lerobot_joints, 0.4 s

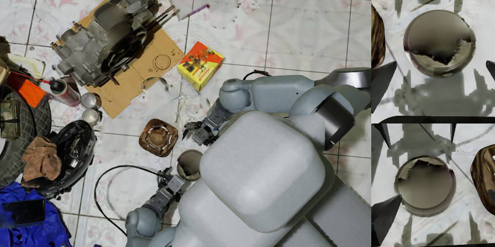R joints -69 52 -14 96 -16 -7 -47, 185 -25 86, -6 63 -77, 99 10 1, 100. L joints 86 -50 4 -95 13 1 34, 145 64 59, 10 -66 -74, -99 -14 0, 100. Camera 78 116 1739, 12 -11 -99, -69 -72 0
{"right_j1.pos": -69.5, "right_j2.pos": 52.1, "right_j3.pos": -13.7, "right_j4.pos": 95.7, "right_j5.pos": -15.7, "right_j6.pos": -7.0, "right_j7.pos": -47.1, "right_grip.pos": 99, "left_j1.pos": 86.0, "left_j2.pos": -50.2, "left_j3.pos": 3.9, "left_j4.pos": -94.6, "left_j5.pos": 13.4, "left_j6.pos": 1.0, "left_j7.pos": 34.3, "left_grip.pos": 99}

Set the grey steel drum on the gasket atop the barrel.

{"right_j1.pos": -71.0, "right_j2.pos": 51.3, "right_j3.pos": -13.7, "right_j4.pos": 93.0, "right_j5.pos": -15.3, "right_j6.pos": -1.7, "right_j7.pos": -45.6, "right_grip.pos": 100, "left_j1.pos": 86.0, "left_j2.pos": -50.2, "left_j3.pos": 3.9, "left_j4.pos": -94.6, "left_j5.pos": 13.4, "left_j6.pos": 1.0, "left_j7.pos": 34.3, "left_grip.pos": 100}
